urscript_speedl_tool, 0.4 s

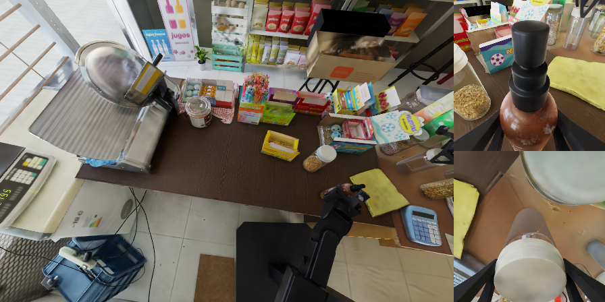R 901 605 270, -1 100 1, 80 0 60, 72. L 473 625 127, 66 34 67, 72 0 -70, 50. Camera 755, 2 90 43, 100 -2 0

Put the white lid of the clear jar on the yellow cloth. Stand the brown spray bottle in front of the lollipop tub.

speedl(in_tool([0.001, -0.009, -0.094, 0.02, 0.00, 0.00]), a=5) # right
rq_move(175) # right
speedl(in_tool([0.070, -0.012, -0.032, 0.02, -0.02, 0.00]), a=5) # left
rq_move(232) # left
